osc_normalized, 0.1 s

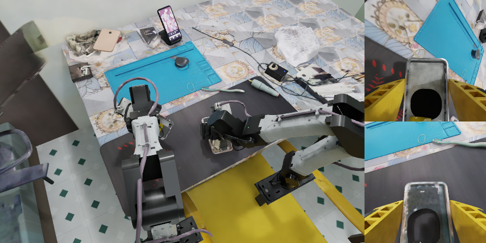R 284 -92 53, 69 -5 -72, -18 -98 -11, 78. L 401 142 100, 56 -11 -82, 50 -75 44, 75. Camera -71 226 826, 47 -24 -85, -43 -90 1

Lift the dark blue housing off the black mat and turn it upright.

[0.095, 0.017, 0.013, -0.005, 0.007, 0.014, -0.41, 0.023, 0.024, 0.017, -0.071, -0.003, -0.010, -0.32]
